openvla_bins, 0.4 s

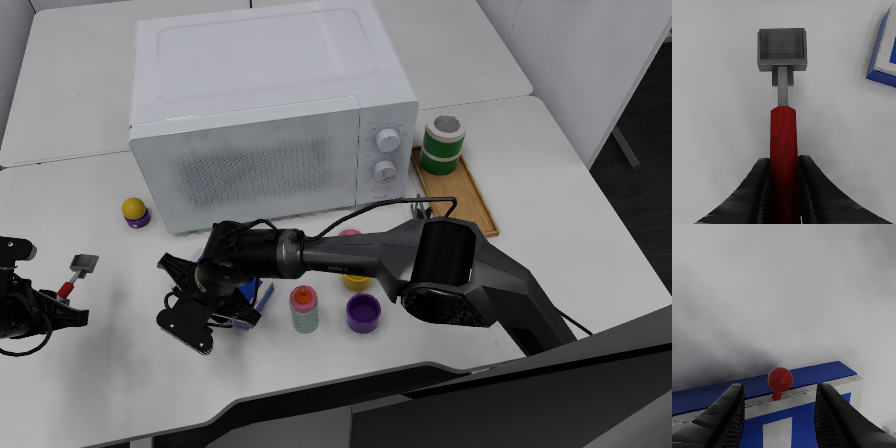R -208 126 807, -36 41 84, -82 -56 -8, 37. L -389 113 719, 5 7 100, 99 10 -6, 14. Camera 796, 0 -59 -80

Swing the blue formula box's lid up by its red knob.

122 136 140 128 128 128 93 128 128 128 128 128 128 0
